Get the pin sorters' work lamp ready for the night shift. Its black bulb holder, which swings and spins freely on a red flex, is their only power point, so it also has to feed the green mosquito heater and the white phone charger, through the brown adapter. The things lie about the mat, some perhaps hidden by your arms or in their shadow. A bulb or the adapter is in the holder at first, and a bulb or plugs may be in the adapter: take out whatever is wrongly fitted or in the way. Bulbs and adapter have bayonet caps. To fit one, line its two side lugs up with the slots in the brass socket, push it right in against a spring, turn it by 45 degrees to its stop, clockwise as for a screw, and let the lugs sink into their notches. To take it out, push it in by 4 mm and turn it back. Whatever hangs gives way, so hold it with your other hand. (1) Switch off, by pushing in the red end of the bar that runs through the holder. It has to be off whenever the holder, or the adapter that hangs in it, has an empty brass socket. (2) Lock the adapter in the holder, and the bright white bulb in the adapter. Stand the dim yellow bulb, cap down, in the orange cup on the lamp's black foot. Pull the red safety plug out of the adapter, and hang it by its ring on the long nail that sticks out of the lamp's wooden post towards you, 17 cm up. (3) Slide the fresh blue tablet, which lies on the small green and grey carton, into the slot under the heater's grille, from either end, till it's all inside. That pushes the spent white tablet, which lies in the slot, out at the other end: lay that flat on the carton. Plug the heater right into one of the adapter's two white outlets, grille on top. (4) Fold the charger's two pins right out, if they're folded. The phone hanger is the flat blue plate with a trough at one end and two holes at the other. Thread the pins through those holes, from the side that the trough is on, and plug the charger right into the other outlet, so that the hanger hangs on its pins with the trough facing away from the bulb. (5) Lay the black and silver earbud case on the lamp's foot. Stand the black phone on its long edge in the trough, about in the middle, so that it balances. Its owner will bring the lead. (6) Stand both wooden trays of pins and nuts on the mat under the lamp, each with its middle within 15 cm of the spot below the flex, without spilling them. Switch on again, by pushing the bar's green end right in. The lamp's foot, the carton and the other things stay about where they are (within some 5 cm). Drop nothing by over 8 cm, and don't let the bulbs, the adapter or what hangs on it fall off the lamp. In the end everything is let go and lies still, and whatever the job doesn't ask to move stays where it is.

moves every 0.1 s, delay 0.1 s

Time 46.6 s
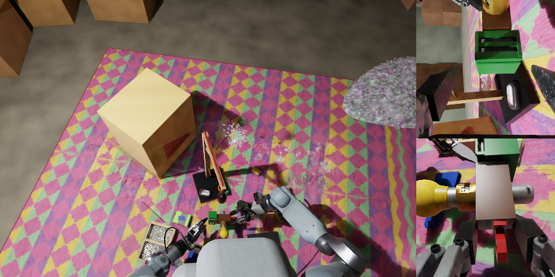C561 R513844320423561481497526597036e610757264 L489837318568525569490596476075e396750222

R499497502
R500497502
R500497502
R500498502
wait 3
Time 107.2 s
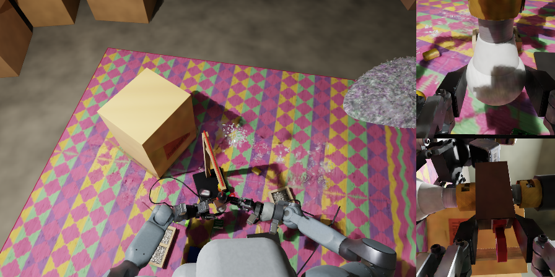C561 R509801336405500530500400500036e627742263 L511826333592533521522501402052e411763242

L501509500
L500508500
L499509499
L499510499
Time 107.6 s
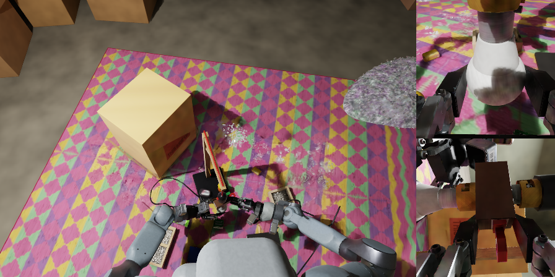C561 R510802336405500530500400500036e627742263 L511827333592531521522502402052e412764242

L499512499
L499512500
L498510500
L498507500
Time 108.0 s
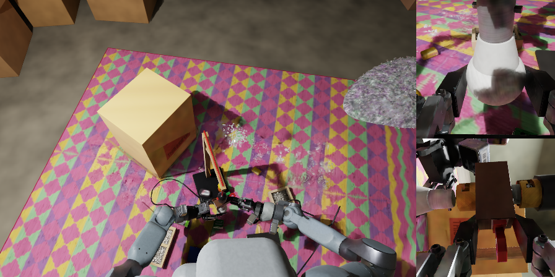C561 R510802336405500530500400500036e627742263 L511830333593531521522501402052e413764243

L498505500
L499504499
L499504499
L499502499
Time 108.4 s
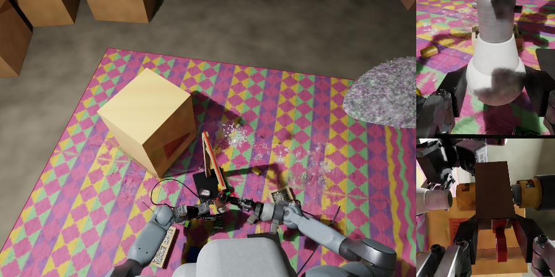C561 R510802336405500530500400500036e627742263 L511831333592532521522501402052e413764243

L499502500
L499503500
L499503499
L499503499
L499502499
L499502499
L499502499
L499503499
L498503499
L499503499
L499503499
L499502499
L499502499
L499502499
L499502499
L499502499
L499502500
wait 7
L500496500500499500490
L500492500500497500490
L500493499
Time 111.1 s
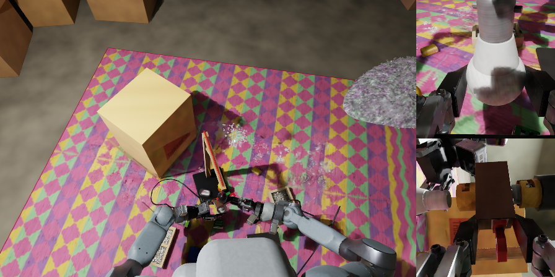C561 R510801336405500530500400500036e627742263 L511831333592533522523501403052e413764243

L500497498
hold
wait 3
L500495500
L500491500
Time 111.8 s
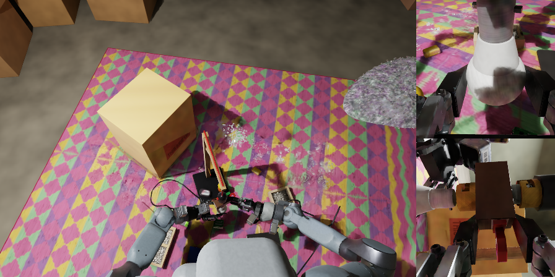C561 R510801336405500530500400500036e627742263 L511829333592532523524501403052e412764241

L500489501
L500489500
L501493500
L501496500
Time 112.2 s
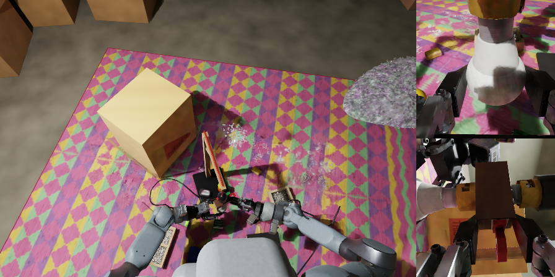C561 R510801336405500530500400500036e627742263 L511826333591533524525501403052e411763240

L502497500
L502497500
L502497500
L502497500
L502497500
L502497500
L502498500
L502498500
L502498500
L502498500
L502498500
L502501500
L501503500
L501503499500505499490
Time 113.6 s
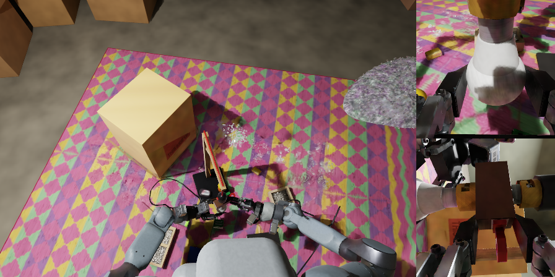C561 R509801336405500530500400500036e627742263 L511826333591533524525501403052e411763241

L501502498499509500490
L501502499500511500490
L501503499500510500490
L499504499499506501490
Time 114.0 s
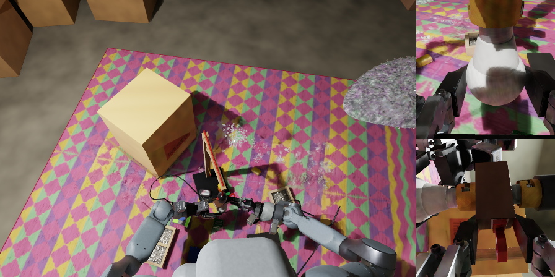C561 R510802336405500530500400500036e627742263 L511825333594531513513501401052e412763246

L499503499
L499502499
L499500499
hold
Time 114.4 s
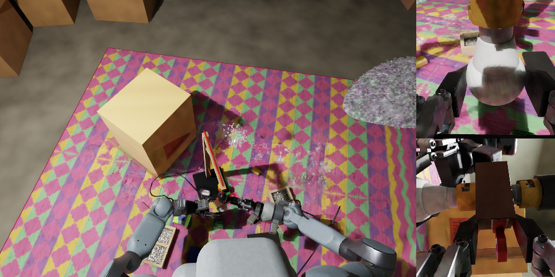C561 R510802336405500530500400500036e627742263 L511825332594531509509501400052e412763249

L499502500
L499503500
L499503499
L499503499
L499503500
L499503500
L499503499
L499503500
L499503500
L499503500
L499503500
L499503500
L499502500
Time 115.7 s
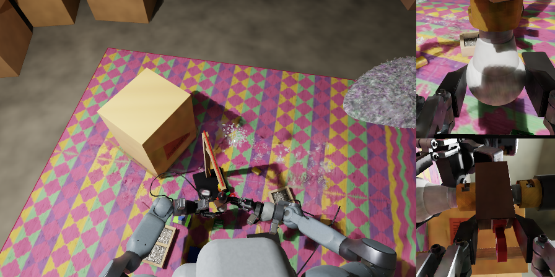C561 R510802336405500530500400500036e627742263 L511825332594532509509501400052e412763249

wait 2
L499499500
L499496500
L499495500
L499495500
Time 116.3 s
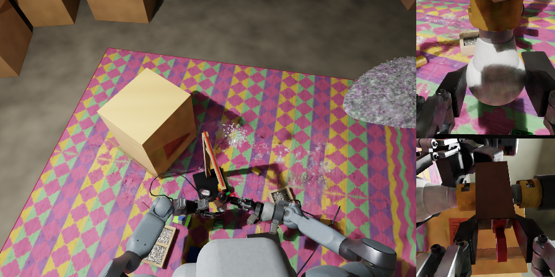C561 R510801336405500530500400500036e627742263 L511824332594532509509500400052e412763249

L500497500
L500498500
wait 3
L500499502500492500490
L499500503500484500490
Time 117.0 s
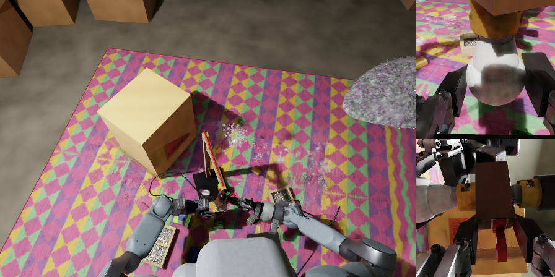C561 R510801336405500530500400500036e627742263 L511823333594532511511501401052e411763247

L499500501500481500490
L499500501500481500490
L498499501500481500490
L498499501500481500490
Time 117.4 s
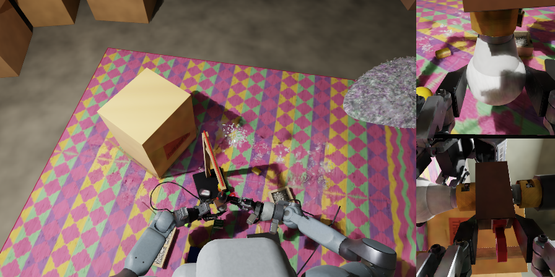C561 R510801336405500530500400500036e627742263 L511824334588532535537500407052e410763233

L499499501500481500490e505498468
L499499502500481500490e508498471
L499499501500482500490
L499499501500481500490
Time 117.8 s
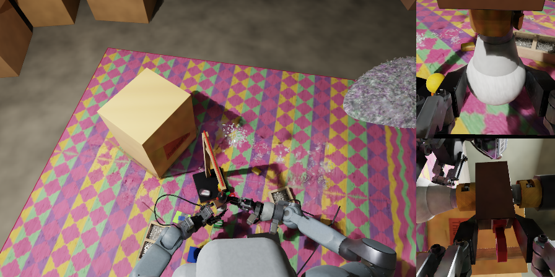C561 R509801336405500530500400500036e627742263 L510824335575533558561501421052e413762220

L498499501501481500490
L498499501500481500490
L499501500500489500490
L501503499
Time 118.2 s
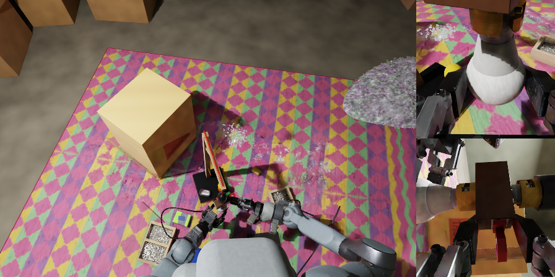C561 R510801336405500530500400500036e627742263 L509824336557533575579501439052e421763210

L500505500501502500490
L500507500e495500507
L500505500
L500503500
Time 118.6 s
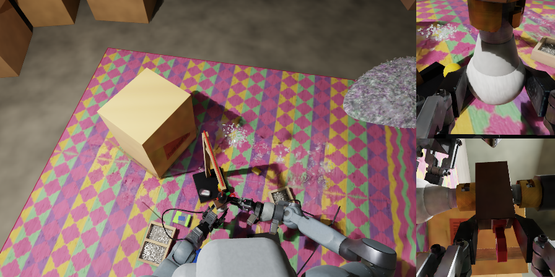C561 R510802336405500530500400500036e627742263 L509825336558532575579500439052e422764210

L500503499
L499503499
L499503499
L500503499
L500503499
L500503499
L499503499
L499503499
L499503499
L499503499
L499503499
L500502499499501501514
L500502499499501501514
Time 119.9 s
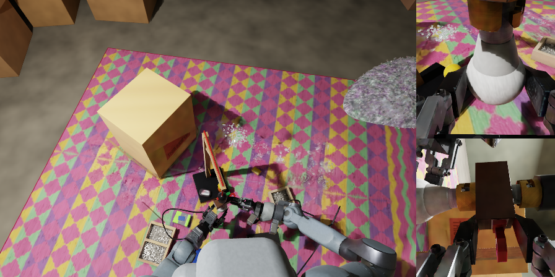C561 R510802336405500530500400500036e627742263 L510825336558531575579501439052e421764210

L500502499500500500512
hold
hold
hold
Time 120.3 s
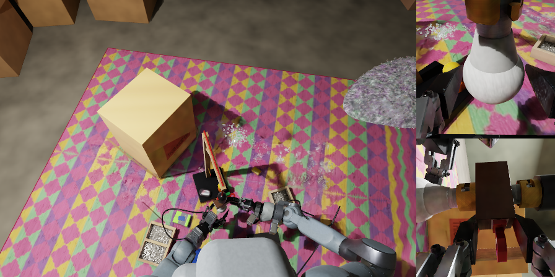C561 R509802336405500530500400500036e627742263 L509826336558532575579501438064e421763210

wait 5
R500500500501500500530 L491494489
R500501500501500500530 L482489478
R500502500500500499527 L481491477
R500505500499500498510 L485482484501505498516
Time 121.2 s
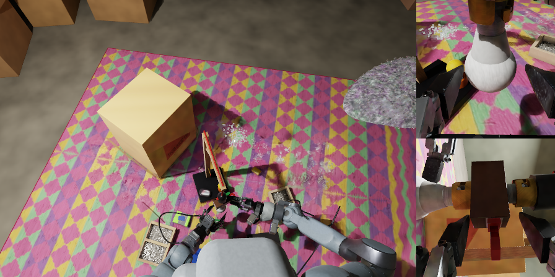C561 R509801336405499530501400500059e627742263 L505823331558532575579501439064e417760207

R501504500 L486471489503509495516
R501504499 L486475496504507496511
R501504499 L491474498504509496500e473486512
R501504499 L493469498505512494500e470485518
